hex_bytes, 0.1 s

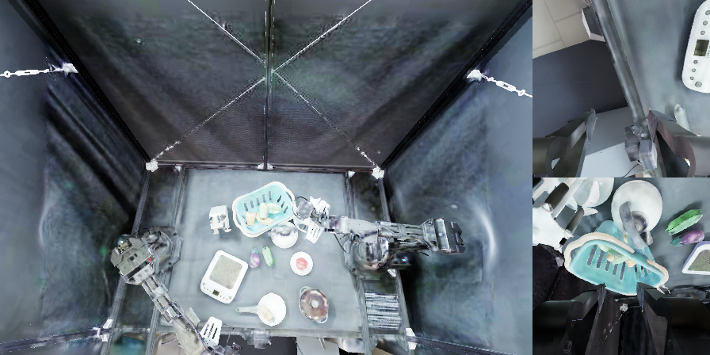R 151 980 295, -51 80 32, -44 8 -89, 33. L -179 1076 -102, -1 100 2, 35 -1 94, 48. Camera 1232, 2 90 44, 100 -2 0

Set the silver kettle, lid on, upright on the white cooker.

81A8188857AE8676E27F980C7F07F87FF7FF8093F2
